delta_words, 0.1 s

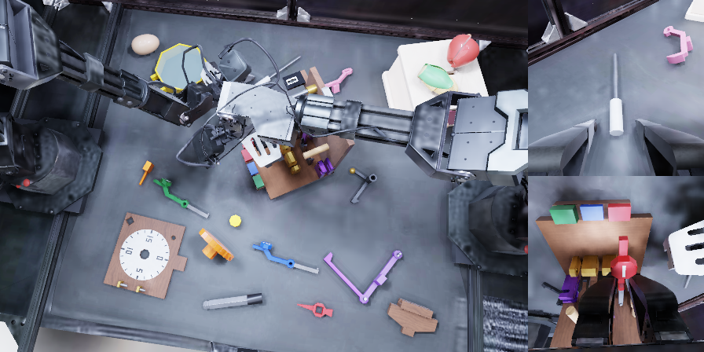R 4 647 233, 23 97 11, -40 -1 92, 7. L -27 705 380, 67 52 53, 60 4 -80, 38. Camera 718, -1 97 23, 100 1 0

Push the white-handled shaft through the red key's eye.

R right 0 close 7 L right 8 away 8 tipright 1 open 1
